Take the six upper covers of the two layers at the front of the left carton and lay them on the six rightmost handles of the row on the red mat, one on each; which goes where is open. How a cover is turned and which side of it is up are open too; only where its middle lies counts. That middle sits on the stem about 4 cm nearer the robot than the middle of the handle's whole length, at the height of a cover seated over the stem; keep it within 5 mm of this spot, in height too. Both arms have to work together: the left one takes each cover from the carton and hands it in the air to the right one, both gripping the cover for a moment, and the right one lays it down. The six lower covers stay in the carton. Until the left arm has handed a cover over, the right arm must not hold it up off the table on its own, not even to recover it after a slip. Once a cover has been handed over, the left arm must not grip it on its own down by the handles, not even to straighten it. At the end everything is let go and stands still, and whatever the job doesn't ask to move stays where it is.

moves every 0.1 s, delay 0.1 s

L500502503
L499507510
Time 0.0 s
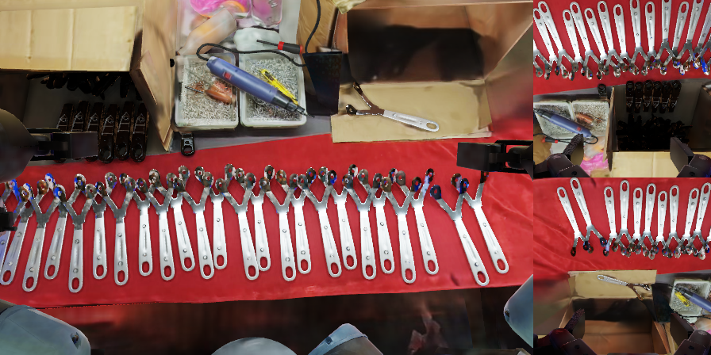C568 R572621307502588548400501501087 L432623311501588547400500502087

L498516521
L496526531
L493535539501500499500
L488542544
L482550545
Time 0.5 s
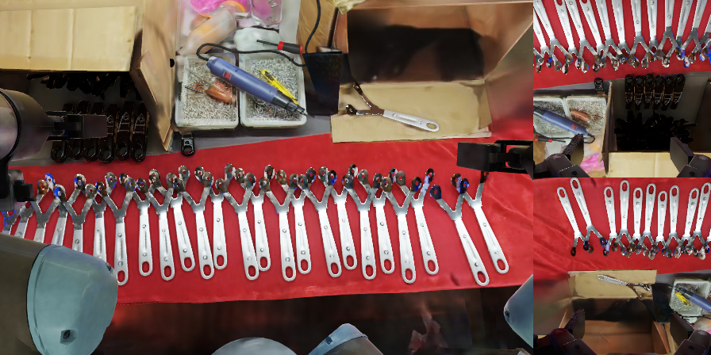C568 R572621307502588548400501501087 L430634325502588548400501502087

L476557544501500500500
L470562540502500500500
L466565535503500500500
L462566527
L461566519502500500500
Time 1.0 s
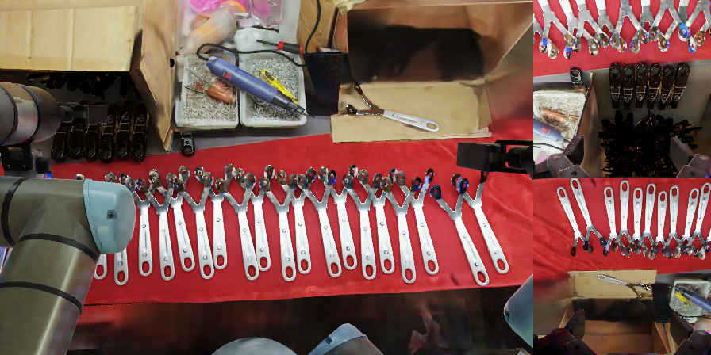C568 R572621307502588548400501501087 L418659341502586550400501502087

L461562512502500500500
L465557505503500500500
L468549500
L474540497502500501500
L480530497
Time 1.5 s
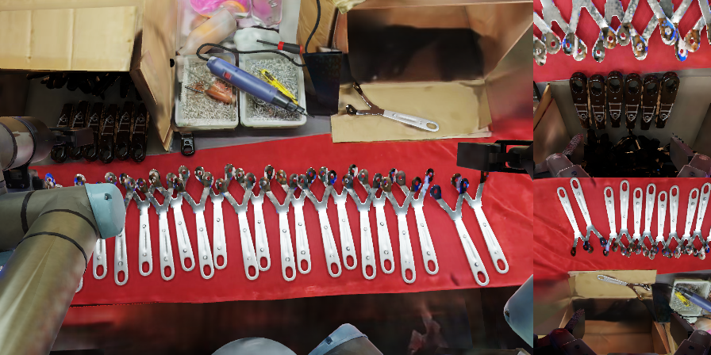C568 R572621307502588548400501501087 L401686345501585553400501502087

L488519497
L495509498
L499503499
hold
hold
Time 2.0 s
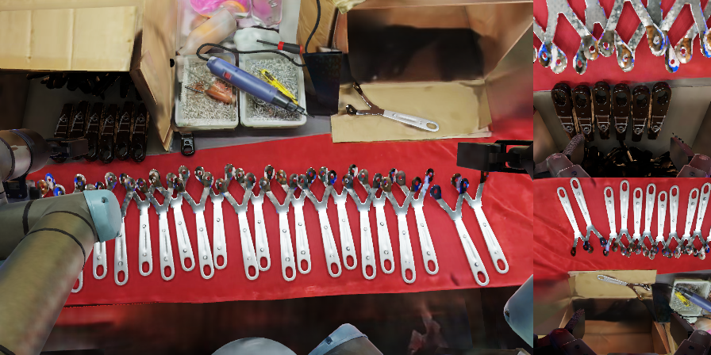C568 R572621307502588548400501501087 L398691345501584554400500502087

hold
L496503508500500499500
L485513529498500496500
L470526554497500492500
L457540566496501489500
L454545559497501490500
L464536540498500493500
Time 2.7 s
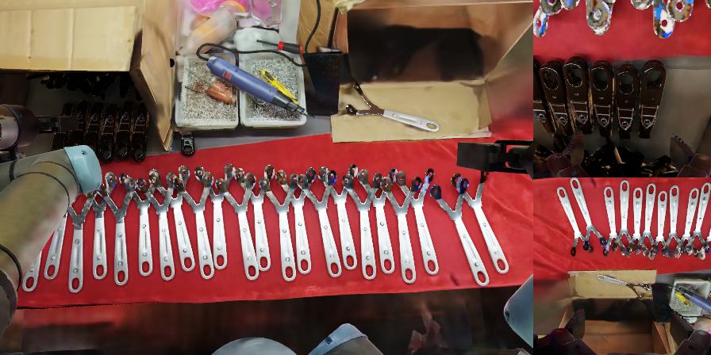C568 R572621307502588548400501501087 L384703365511586551401512502087

L483518518499500496500
L496504504
L500500500
hold
hold
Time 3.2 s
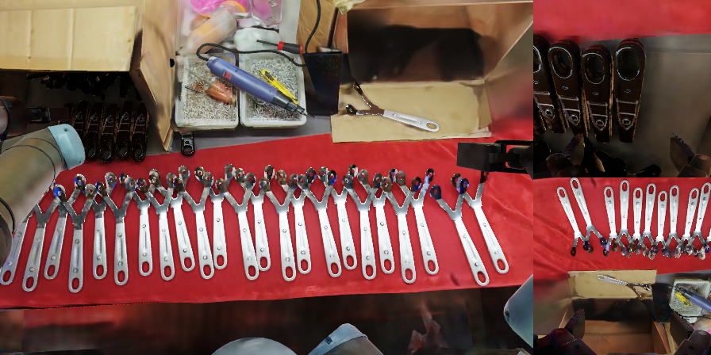C568 R572621307502588548400501501087 L380708370514586550401515502087

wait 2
L500502502500499501460
L501506502500499500460
L501509503500499500460
L502510502499500500460
L502509503500500500476
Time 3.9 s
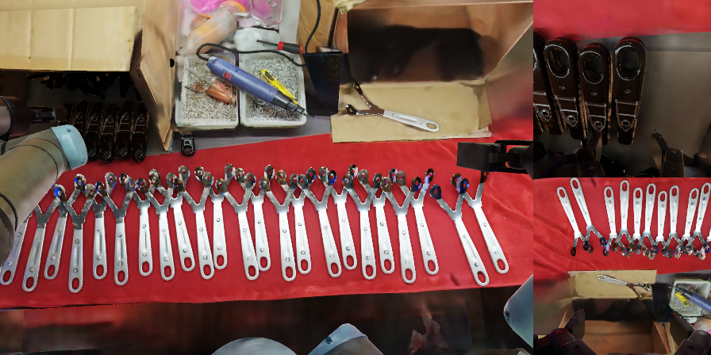C568 R572621307502588548400501501087 L380710370514586550401515501046

L502509503500500500484
L502509503
L502509503
L502508502
L501507501
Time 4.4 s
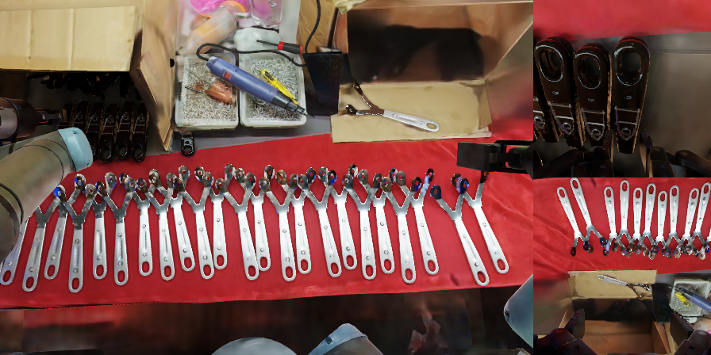C568 R572621307502588548400501501087 L381714372514586550401515501030

L501506500
L500506500
L500505500
L500504500
hold
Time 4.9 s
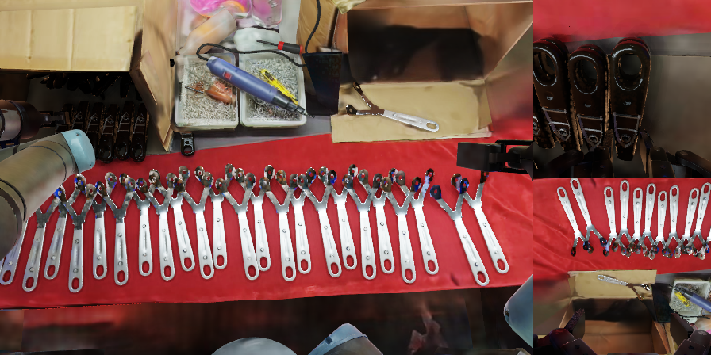C568 R572621307502588548400501501087 L381716372514586550401515501030

hold
hold
hold
L500500500500499500469
L500501499500499500469
L500501499500499500470
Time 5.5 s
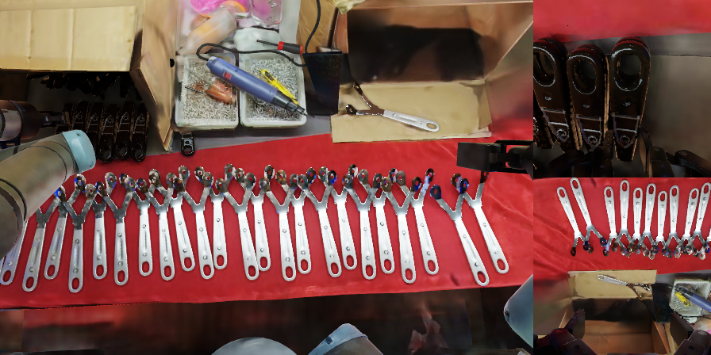C568 R572621307502588548400501501087 L381716372513586550401515501026

L500501499500500500473
L500501499499500500473
L501501499499500500473
hold
hold
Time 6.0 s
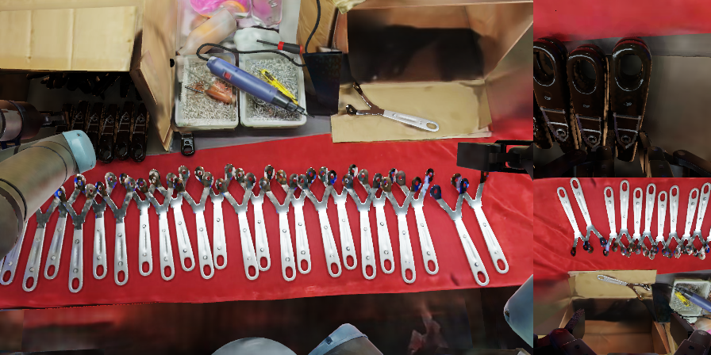C568 R572621307502588548400501501087 L381717372513586550401515500026

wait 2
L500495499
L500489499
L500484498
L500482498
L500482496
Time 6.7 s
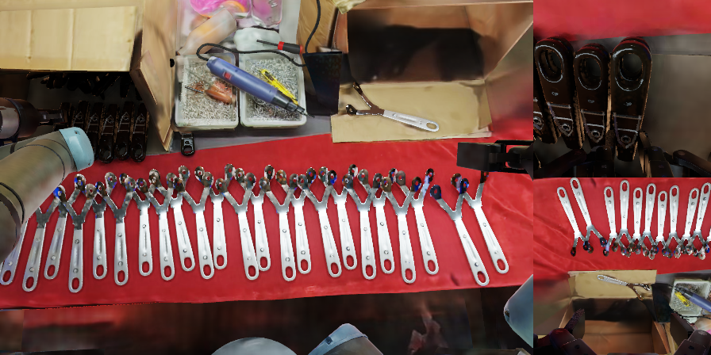C568 R572621307502588548400501501087 L381712371513586549401515500026

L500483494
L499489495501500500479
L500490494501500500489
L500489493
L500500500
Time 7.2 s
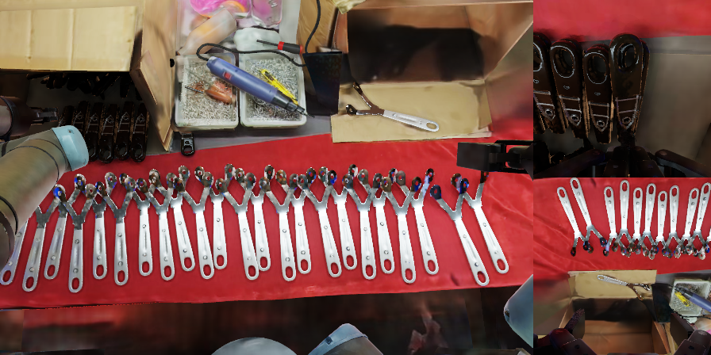C568 R572621307502588548400501501087 L381707369513586550401515500000

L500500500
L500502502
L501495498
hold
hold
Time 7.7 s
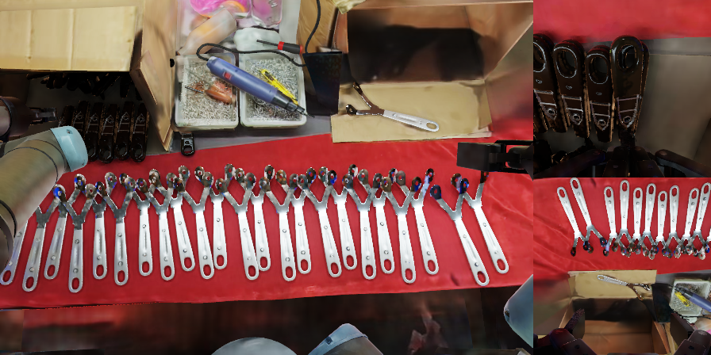C568 R572621307502588548400501501087 L381707369513586550401515500000

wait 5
L500502495500500499540
L500504490500500498540
L500505485500499498539
L500505485500499498526
L500505485500499498513
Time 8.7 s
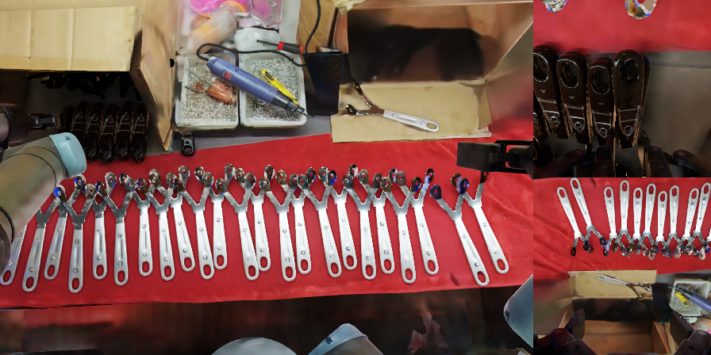C568 R572621307502588548400501501087 L382709364515585550401517500038

L500505486
L500505486500499498500
L500505486
L499504490
L500503491500500498500
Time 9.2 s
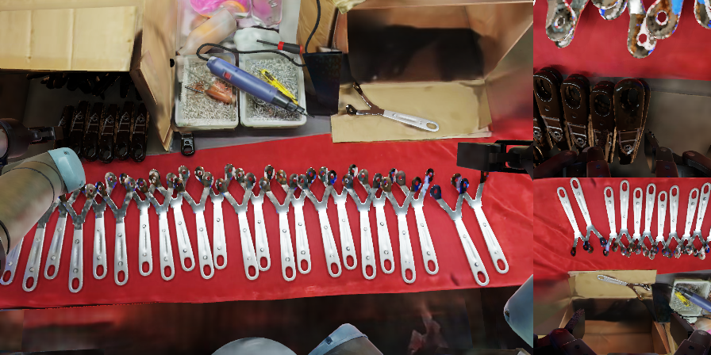C568 R572621307502588548400501501087 L382711358516585550402520499039

L500503492
L500504490
L500503491500500499500
L499503492
L499502492500499498500
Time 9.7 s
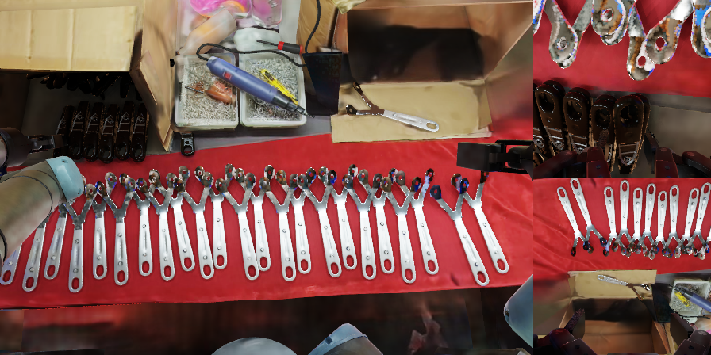C568 R572621307502588548400501501087 L382712355519585550403522499039

L499503493
L500502495
L500502496
L500501496
L499501495
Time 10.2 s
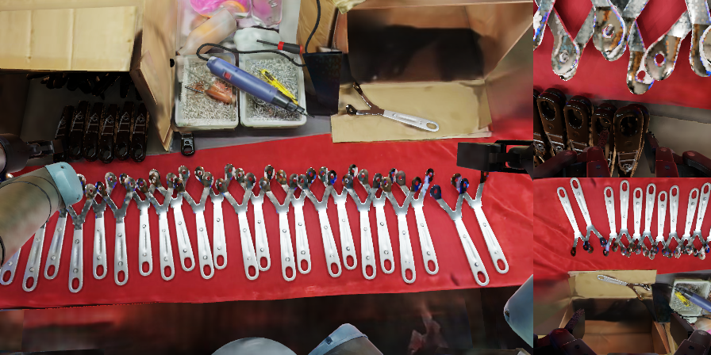C568 R572621307502588548400501501087 L382713352519584550403523498039

L499501496
L499502496500500499500
L500501497
L500501496
L500502497
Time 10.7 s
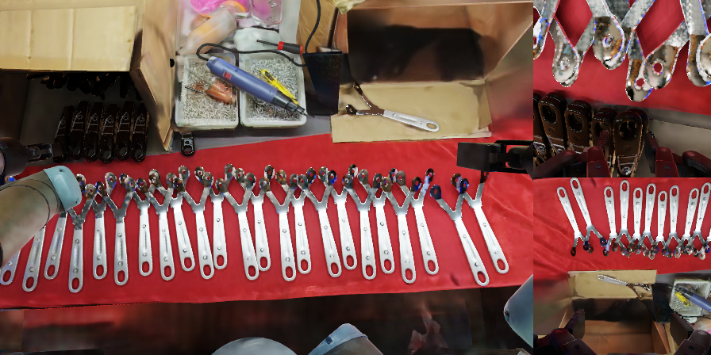C568 R572621307502588548400501501087 L382714351520584550403524498039

L499502498
L499502500
L500503500
L501505500
L501504499
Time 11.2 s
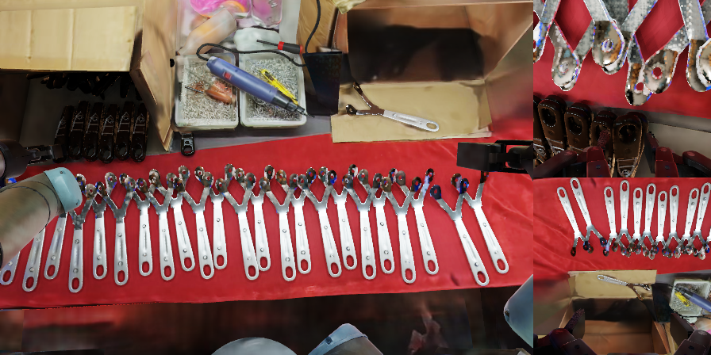C568 R572621307502588548400501501087 L382714350520584550403524498039

L500504500
L500504500
L500504500
L500503500
L500503500
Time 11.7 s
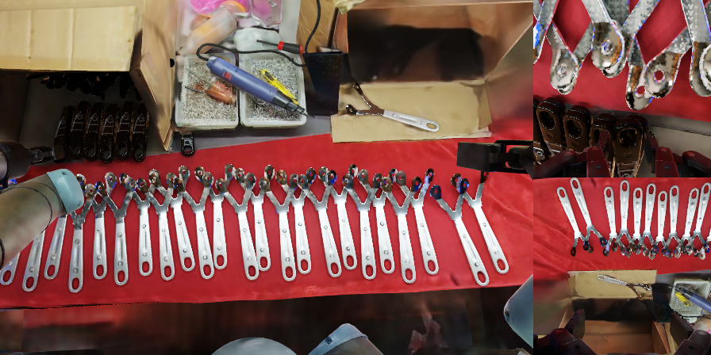C568 R572621307502588548400501501087 L383715350520584550403524498039

L500503500
L500503500
L500503500
L500503500
L500502499
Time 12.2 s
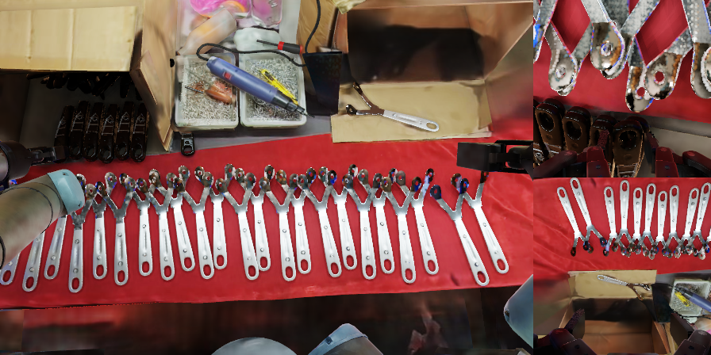C568 R572621307502588548400501501087 L383716350520584550403524498039

L500502499500500500460
L500501499500500500460
L500501500500500500461
L500501500500500500467
L500501500500500500467
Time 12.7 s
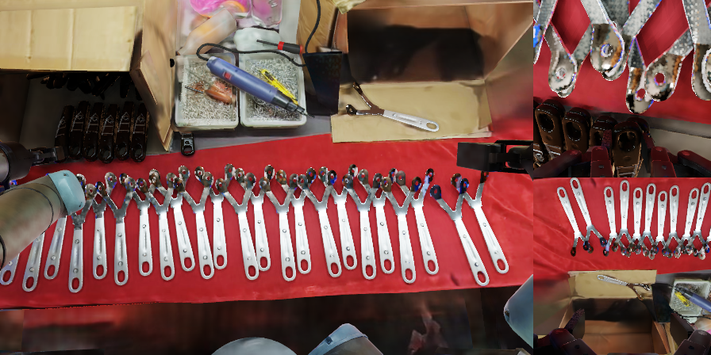C568 R572621307502588548400501501087 L383716350520584550403524498032

L500501500500500500467
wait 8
L500495500
L500490500
L500484500
L499481501
L499481501
L499482502
L499483502
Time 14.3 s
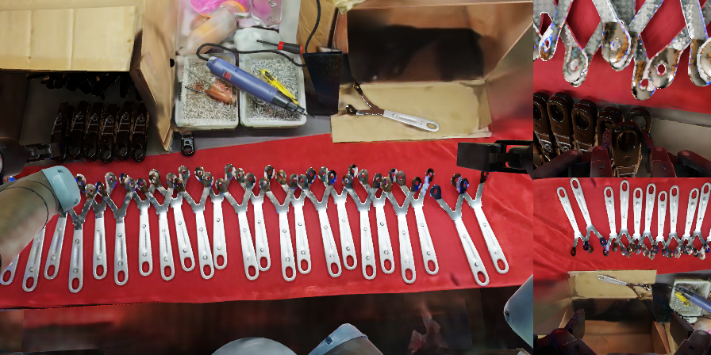C568 R572621307502588548400501501087 L383710350520584550403525498032

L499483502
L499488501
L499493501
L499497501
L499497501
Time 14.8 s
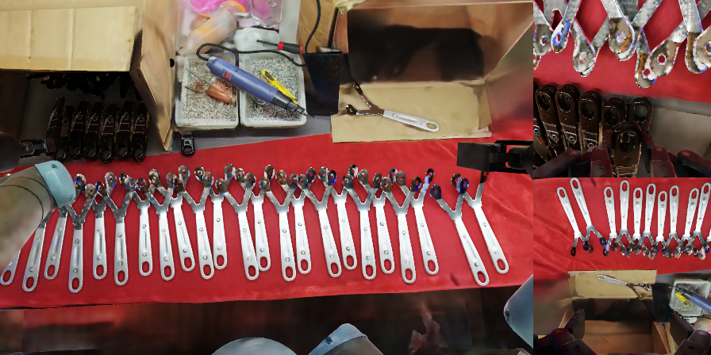C568 R572621307502588548400501501087 L383706350520584550403524498031

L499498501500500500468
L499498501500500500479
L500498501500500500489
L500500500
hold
